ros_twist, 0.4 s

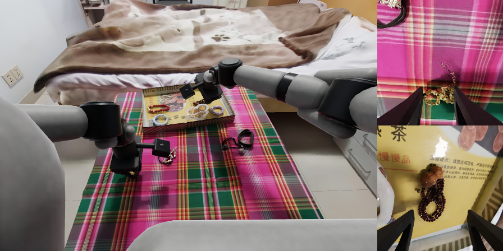R 676 -10 41, 43 10 -90, 81 40 43, 60. L 350 214 22, -1 -1 -100, -100 -10 1, 34. Base. Camera 65 62 489, 70 -1 -71, -1 -100 0

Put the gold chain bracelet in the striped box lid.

right_twist: {linear: {x: -0.109, y: -0.021, z: 0.062}, angular: {x: 0.01, y: 0.23, z: -0.11}}
right_gripper: {position: 0.060}
left_twist: {linear: {x: 0.163, y: -0.017, z: 0.123}, angular: {x: 0.00, y: -0.02, z: 0.02}}
left_gripper: {position: 0.000}
cmd_vel: {linear: {x: 0.000, y: 0.000}, angular: {z: 0.000}}
